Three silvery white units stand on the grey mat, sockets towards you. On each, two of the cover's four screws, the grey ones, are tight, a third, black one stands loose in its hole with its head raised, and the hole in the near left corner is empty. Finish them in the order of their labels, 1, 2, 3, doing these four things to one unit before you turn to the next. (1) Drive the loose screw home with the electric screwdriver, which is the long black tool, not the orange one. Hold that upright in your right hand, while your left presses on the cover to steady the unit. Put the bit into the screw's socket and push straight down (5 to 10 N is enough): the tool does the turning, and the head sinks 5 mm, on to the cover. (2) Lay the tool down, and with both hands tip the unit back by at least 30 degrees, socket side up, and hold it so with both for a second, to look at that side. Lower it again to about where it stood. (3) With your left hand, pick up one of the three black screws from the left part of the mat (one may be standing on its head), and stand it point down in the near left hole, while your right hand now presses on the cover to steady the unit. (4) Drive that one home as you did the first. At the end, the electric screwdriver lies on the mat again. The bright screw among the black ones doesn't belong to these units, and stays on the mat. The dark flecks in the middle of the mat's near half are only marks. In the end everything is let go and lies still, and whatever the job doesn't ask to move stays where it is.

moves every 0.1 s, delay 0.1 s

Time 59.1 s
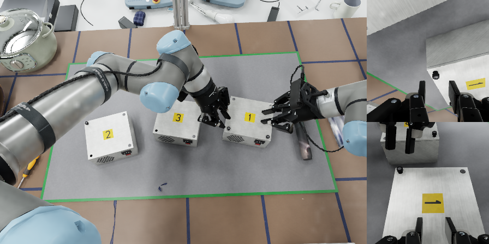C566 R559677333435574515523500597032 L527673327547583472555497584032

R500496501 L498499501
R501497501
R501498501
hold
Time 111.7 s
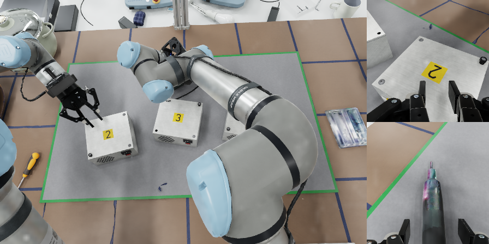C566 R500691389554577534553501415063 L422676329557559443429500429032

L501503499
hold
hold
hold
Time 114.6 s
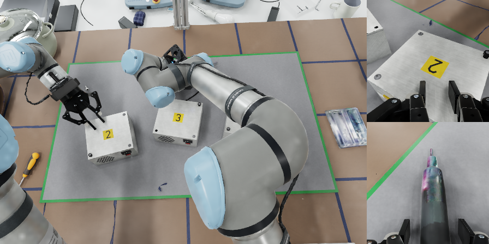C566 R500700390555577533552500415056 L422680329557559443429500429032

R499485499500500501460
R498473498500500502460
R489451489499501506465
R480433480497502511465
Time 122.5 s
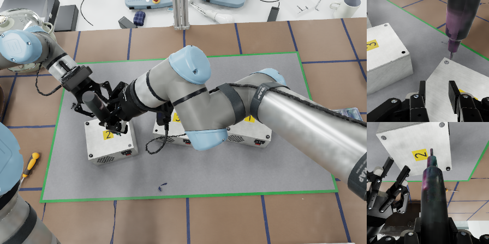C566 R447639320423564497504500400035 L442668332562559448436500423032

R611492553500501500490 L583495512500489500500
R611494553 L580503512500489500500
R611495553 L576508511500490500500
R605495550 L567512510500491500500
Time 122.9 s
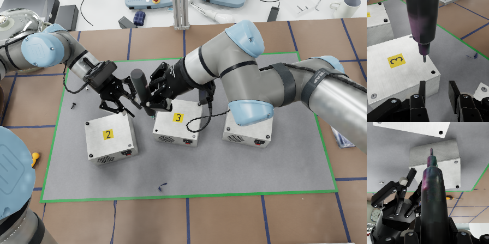C566 R471638331423564497503499400035 L459668335566559453442500418032

R599494548 L560514509500492500500
R583497541 L546519506500494500500
R570501534 L535522505500496500500
R549508524 L522522503
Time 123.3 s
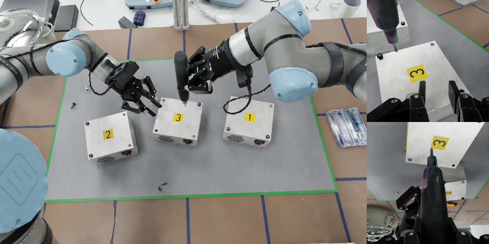C566 R496638344423564497503499400035 L475672337569559458448500414032

R532515516 L513521502
R518513509 L507515501
R509509505 L504509500
R504505502 L502505500
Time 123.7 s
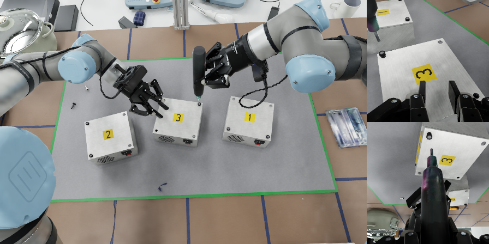C566 R503641347423564497503499400035 L478676337570559459449500414032

R502502501 L501502500
hold
hold
hold
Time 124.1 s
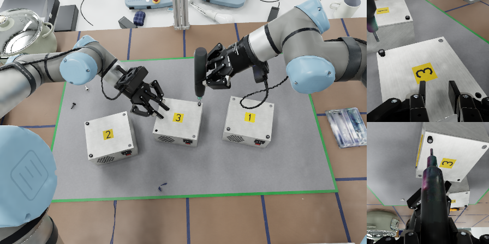C566 R504642348423564497503499400035 L478677337570559459449500414032

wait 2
R500503501 L500502500
R500507501 L500505500
R500511501 L500508500
R500514500 L500510500
R500514500 L500510500
R500514500 L500509500
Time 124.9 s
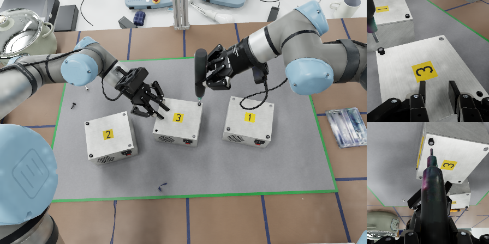C566 R504644348423564498503500400035 L478679338570559459449500414032

R500510500 L500506500
R500507500 L500504500
R500504500 L500502500
R500503500
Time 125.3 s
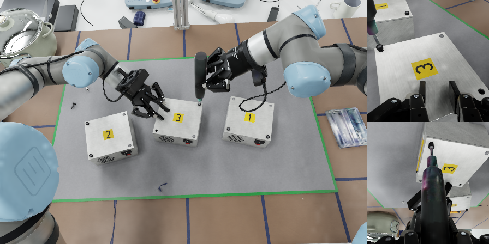C566 R504646348423564498503500400035 L478680338570559459449500414032

hold
hold
L500501499
hold
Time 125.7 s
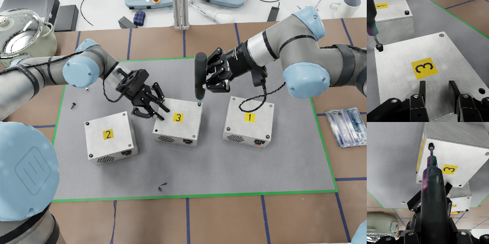C566 R504647348423564498503500400035 L478680337570559459449500414032

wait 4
R500500499
R499501500
R499502500
R499503500
R499504500
R499504499
R499504499
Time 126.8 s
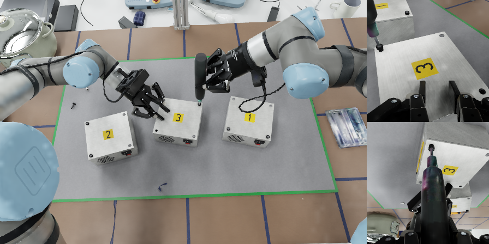C566 R504648348423564498503500400035 L478680338570559459449500414032

R499504500
R499504500
R500504500
R500504500
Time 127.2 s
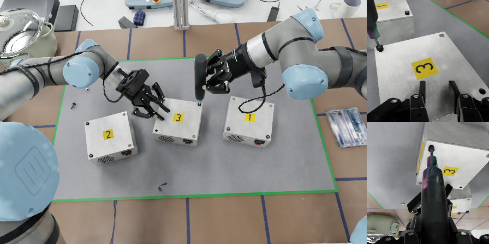C566 R504648348423564498503500400035 L478680338570559459449500414032

R500504500
R500504500
R500503500
R500502500
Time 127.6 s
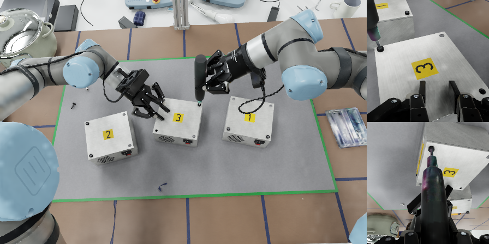C566 R504649348423564498503500400035 L478680338570559459449500414032

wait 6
R500495500 L500498500
R501488500 L500496500
R507489505502499494490 L499492499500499501500
R513490510504497489490 L498488499
R525506522507494478490 L496486499501497503500
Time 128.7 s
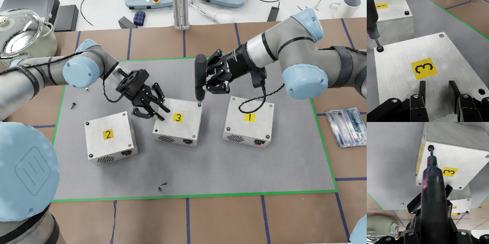C566 R505648348425566498503500400035 L478680337570559459449500414032

R536523531510492469490 L494486498502496504500
R548541541513489459490 L491489498503494506500
R558554548514488452490 L488492497503493508500
R564560554516486447490 L484495496504490510500
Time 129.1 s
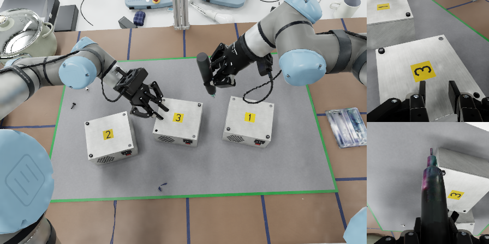C566 R513653354441581499510505401035 L477677337569561462452499412032

R568562558517485444490 L480496495505488512500
R570563560518485443490 L477498494505486514500
R570563561518485442490 L475498493506485514500
R570562560518485442490 L476499493506485514500
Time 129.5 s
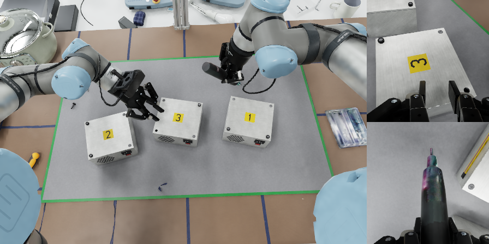C566 R529669367483598506526511404035 L473677335566569470460498408032

R569561560518485442490 L477500493506485513500
R564556556516486446490 L480501494505487512500
R559552552515487449490 L482502495505488511500
R547548541512490459490 L485503496504489509500
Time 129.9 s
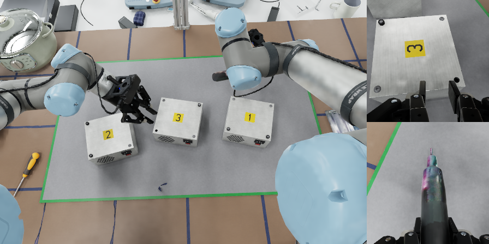C566 R547686384533591524544507411035 L467677333560578482473498404032

R536546531510492468490 L488503497504491508500
R523540520507495479490 L491503498503493506500
R513535512504497488490 L493502499503494505500
R506524506502498494490 L495501500502496503500
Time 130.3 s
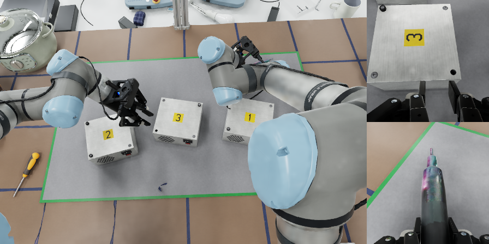C566 R556697391553579533551502414035 L465678332556582488480500402032

R502515503501499497490 L497500500501497502500
R501508502 L498499501
R500503501
R500502501
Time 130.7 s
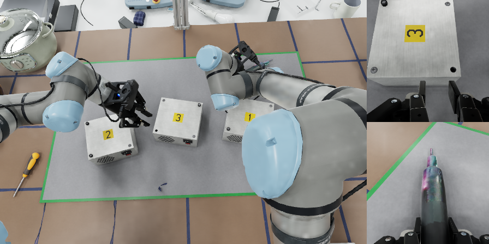C566 R557700391554577534552501414035 L464679332555583490482500402032

R499502500
R499502500
R499502500
R499502500
R499502500
R499502500
R499499500500500500520
